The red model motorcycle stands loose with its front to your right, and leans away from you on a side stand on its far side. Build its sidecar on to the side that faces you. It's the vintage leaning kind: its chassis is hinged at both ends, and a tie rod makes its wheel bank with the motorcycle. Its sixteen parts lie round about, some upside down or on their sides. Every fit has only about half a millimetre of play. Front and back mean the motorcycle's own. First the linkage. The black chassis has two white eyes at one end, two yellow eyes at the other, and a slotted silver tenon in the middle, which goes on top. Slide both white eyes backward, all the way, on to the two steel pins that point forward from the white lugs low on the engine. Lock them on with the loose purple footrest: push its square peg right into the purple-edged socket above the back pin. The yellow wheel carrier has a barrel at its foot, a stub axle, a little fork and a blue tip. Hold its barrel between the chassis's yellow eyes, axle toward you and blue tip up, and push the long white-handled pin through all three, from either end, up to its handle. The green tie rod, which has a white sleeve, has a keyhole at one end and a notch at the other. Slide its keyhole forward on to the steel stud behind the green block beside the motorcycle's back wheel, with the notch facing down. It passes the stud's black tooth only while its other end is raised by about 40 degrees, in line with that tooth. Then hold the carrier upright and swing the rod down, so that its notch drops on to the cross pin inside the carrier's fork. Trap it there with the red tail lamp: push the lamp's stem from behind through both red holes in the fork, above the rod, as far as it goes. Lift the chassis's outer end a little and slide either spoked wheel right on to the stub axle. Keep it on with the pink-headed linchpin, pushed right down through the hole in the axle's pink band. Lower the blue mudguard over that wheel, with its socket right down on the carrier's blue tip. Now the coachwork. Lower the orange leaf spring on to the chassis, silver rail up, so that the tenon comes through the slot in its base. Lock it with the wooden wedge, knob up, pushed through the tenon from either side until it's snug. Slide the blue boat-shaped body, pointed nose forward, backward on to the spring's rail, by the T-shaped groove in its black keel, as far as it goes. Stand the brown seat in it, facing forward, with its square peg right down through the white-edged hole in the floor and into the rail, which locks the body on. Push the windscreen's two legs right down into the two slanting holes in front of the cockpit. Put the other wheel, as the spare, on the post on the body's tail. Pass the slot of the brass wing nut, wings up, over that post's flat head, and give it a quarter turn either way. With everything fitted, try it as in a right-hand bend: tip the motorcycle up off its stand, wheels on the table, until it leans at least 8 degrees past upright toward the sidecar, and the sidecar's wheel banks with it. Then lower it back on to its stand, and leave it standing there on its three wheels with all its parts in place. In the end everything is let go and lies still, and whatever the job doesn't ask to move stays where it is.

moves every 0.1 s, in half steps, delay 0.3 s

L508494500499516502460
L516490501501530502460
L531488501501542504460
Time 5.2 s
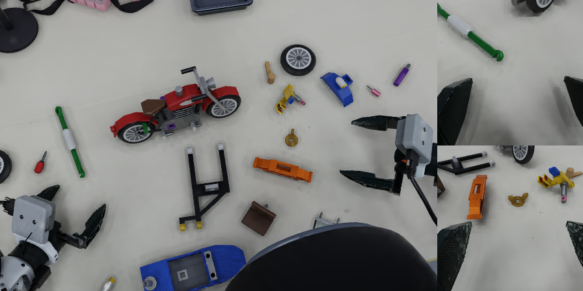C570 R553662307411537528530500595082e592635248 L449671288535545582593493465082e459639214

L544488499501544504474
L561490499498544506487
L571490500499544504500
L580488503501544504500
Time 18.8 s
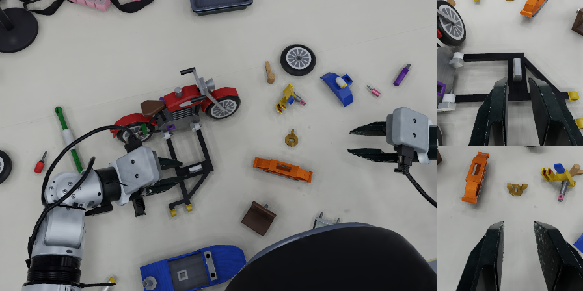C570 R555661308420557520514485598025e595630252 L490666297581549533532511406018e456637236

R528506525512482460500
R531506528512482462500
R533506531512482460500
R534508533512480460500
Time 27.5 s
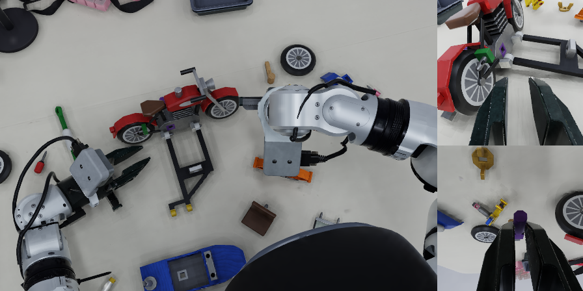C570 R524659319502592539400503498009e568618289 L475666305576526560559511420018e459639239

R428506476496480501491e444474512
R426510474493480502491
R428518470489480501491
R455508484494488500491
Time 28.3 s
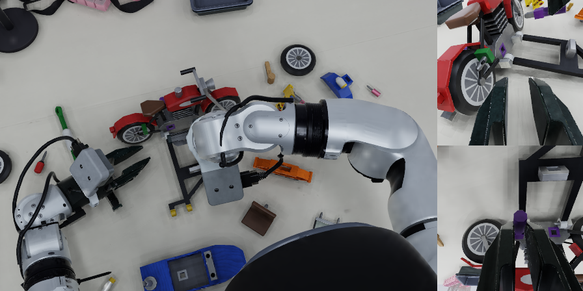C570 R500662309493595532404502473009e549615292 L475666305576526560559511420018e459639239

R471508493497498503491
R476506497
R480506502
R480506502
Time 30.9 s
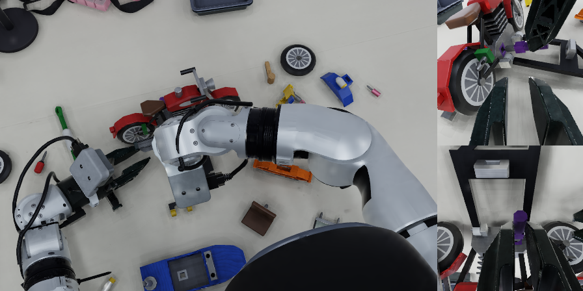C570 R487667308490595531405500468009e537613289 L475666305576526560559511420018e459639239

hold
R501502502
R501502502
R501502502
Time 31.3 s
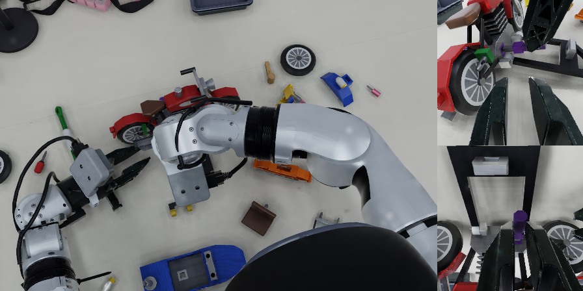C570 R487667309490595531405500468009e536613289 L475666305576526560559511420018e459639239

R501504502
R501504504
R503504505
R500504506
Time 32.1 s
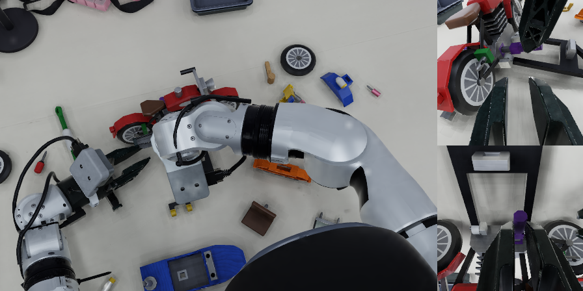C570 R487667310490595530405501468009e536613288 L475666305576526560559511420018e459639239

R499502504
R498502508
R497502511
R497502511
R497502511
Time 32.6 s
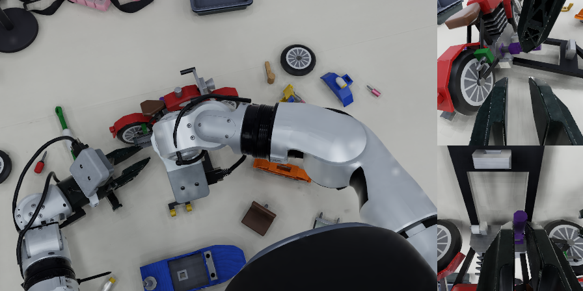C570 R487667310491595531405501468009e535613288 L475666305576526560559511420018e459639239

R495502511
R496502507
R499502504
hold
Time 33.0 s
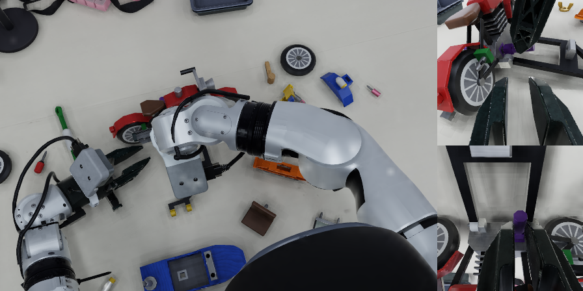C570 R486668312491595531405501468009e534613288 L475666305576526560559511420018e459639239

hold
R499500502500500500514
R499500502500500500511
R502500501501502498508
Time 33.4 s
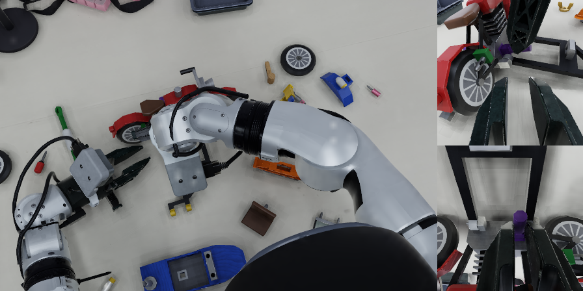C570 R486668313491595531405501468009e533612287 L475666305576526560559511420018e459639239

R502502499
hold
hold
hold
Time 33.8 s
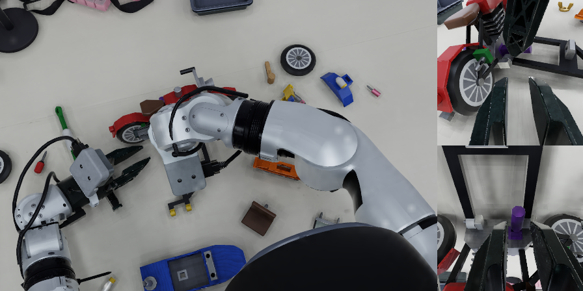C570 R485668313490595531405500468019e533612287 L475666305576526560559511420018e459639239

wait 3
R503474490 L492496472493494504506
R506446481 L481488444484486510505
R500450479 L487482452487490509500
R494472484 L492478458489490507500
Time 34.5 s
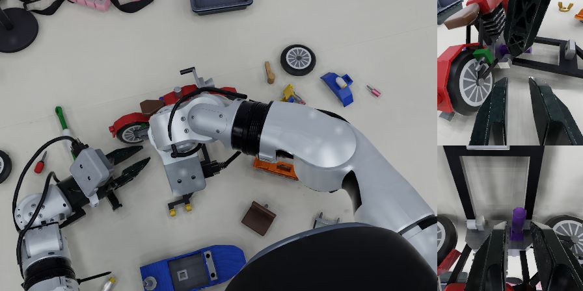C570 R486667313491595531405502468019e533612287 L474666304575527560560511421019e458639237

R494492492 L484486447488486507500
R496496499 L475492432484484510500
R498496499 L480486435487486509500
R498496499 L476488434489486509500
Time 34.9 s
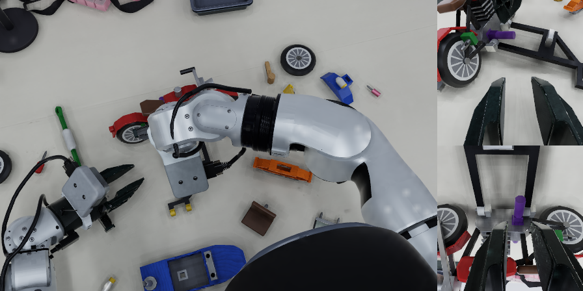C570 R487661311492595532405503468019e535610289 L472666294569537562565507424023e454637224

R498496499 L476490434489488509500
L473490436489486509500
L470492433488486511500
L471494435488486511500
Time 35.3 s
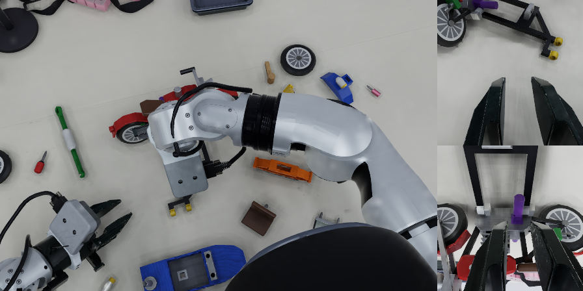C570 R487661311491595531405502468019e536610289 L468666281562547563570503429023e452630209

L471494435488486511500
L472496433488486511500
L472498433488488513500
L473500444490488514500
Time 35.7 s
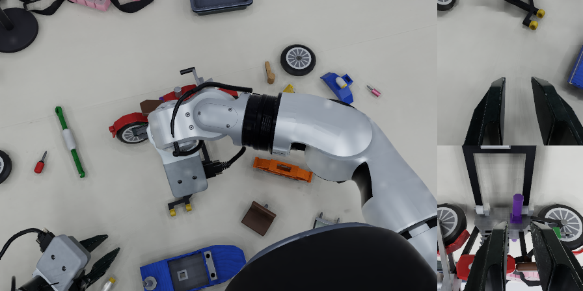C570 R486661311491595531405501468019e536610289 L464666268554556562576500435023e453622199

L476502453490488514500
L481504459488490511500
L484504464489492509500
L484506468491492508500
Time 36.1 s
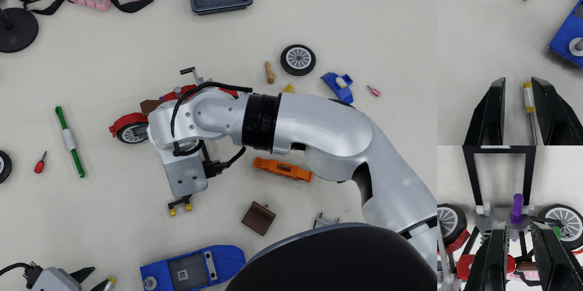C570 R486661311491595531405501468019e536610289 L461666257546564561580499440023e457616191

L486506477492494506500
L489508480494496505500
L492512479494498505500
L493514475495496503500
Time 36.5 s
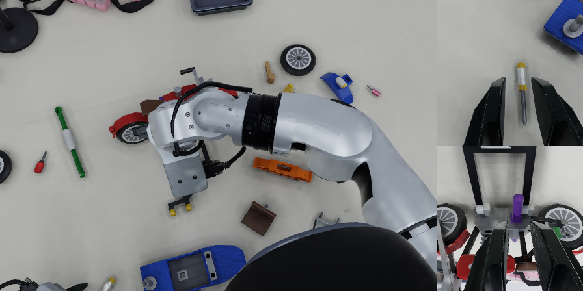C570 R486661311491595531405501468019e536610289 L459666252541568561583500444023e459613188

L492516472495496503500
L493518473493498502500
L494514477493498502500
L495510482493498502500
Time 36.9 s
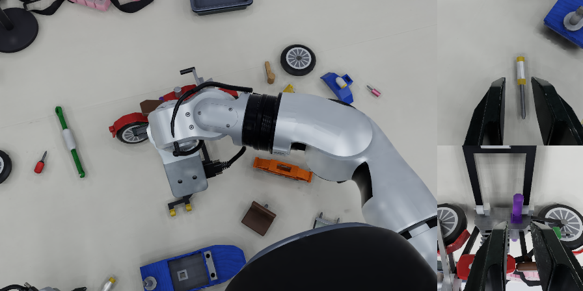C570 R486661311491595531405501468019e536610289 L459667251540569561583501445023e460613187

L496506484
L496506484
L496506486
L493506488
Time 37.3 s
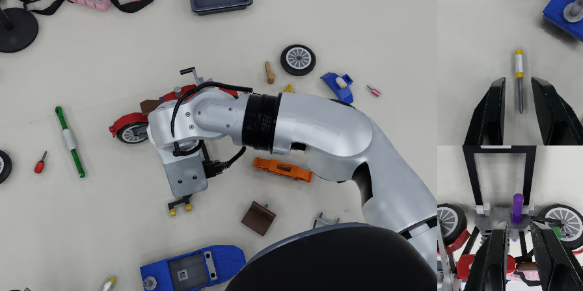C570 R486661311491595531405501468019e536610289 L459668249539569560583501445023e460613187

L495504490
L495504494
L497502497
hold
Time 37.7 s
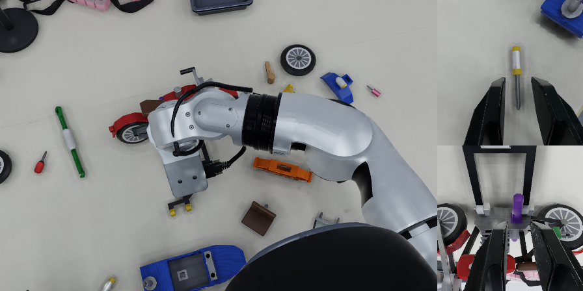C570 R486661311491595531405501468019e536610289 L459669248539570559584500445023e461613187

hold
hold
hold
L507508506
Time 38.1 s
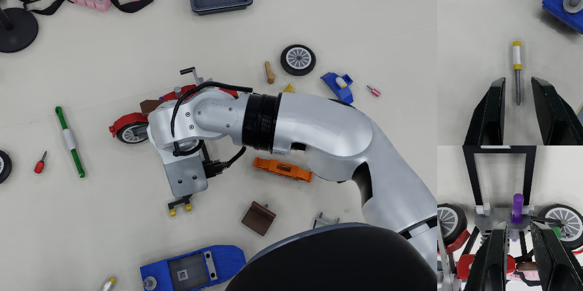C570 R486661311491595531405501468019e536610289 L458669247538571559584500446023e461613186

L509514513
L512520514
L510514507
L509512505
L510512507
L512514510
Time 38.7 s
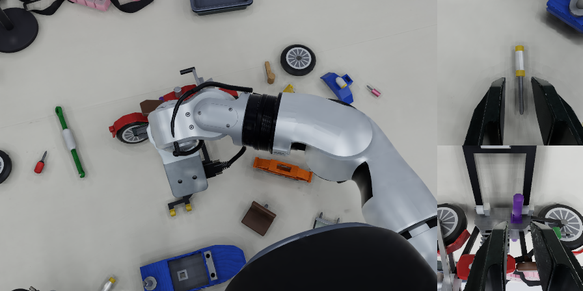C570 R486661311491595531405501468019e536610289 L459671249538571559584501446023e460614187

L512514508
L510514507
L509510505
L506506502
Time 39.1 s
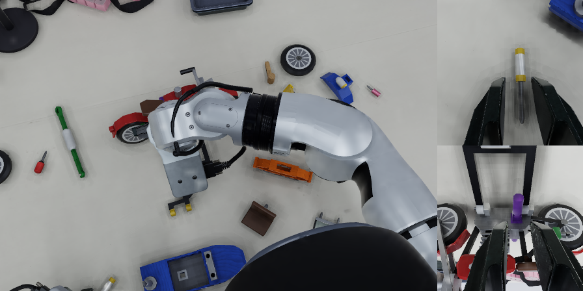C570 R486661311491595531405501468019e536610289 L460673251538571559584500446023e460616188

L502504499
hold
L502502501498502499477
L502502501498502499477
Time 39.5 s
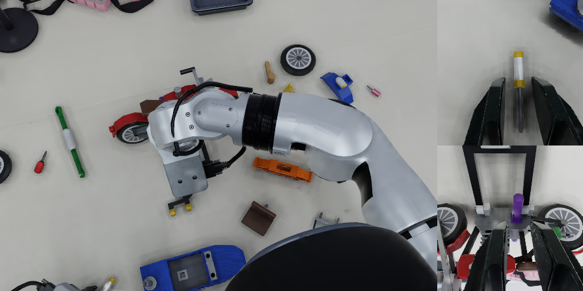C570 R486661311491595531405501468019e536610289 L461674252538571559584500446023e459617189

L502502501498500499489
L502500499500500500492
L502500499500500500492
L502500499498500499492
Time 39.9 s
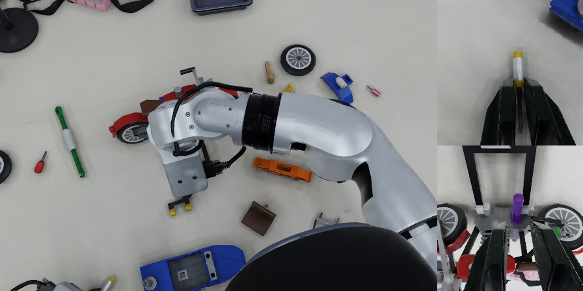C570 R486661311491595531405501468019e536610289 L461674252538571559584500445008e459617189

hold
hold
hold
hold
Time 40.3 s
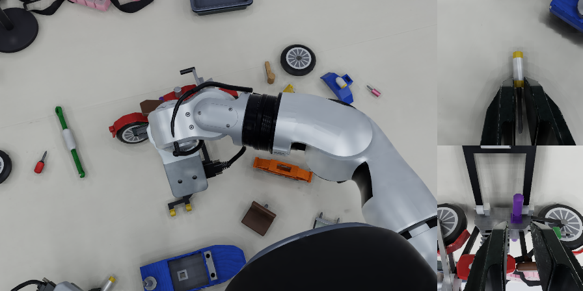C570 R486661311491595531405501468019e536610289 L461674252538571559584500445008e459617189

R509494498495510509500 L498480499
R517488499492522519500 L500460500
R533480495488530526500 L510442509504516499492
R543474490488532528500 L519434520506532500492
R555470489488530528500 L538440528506540500492
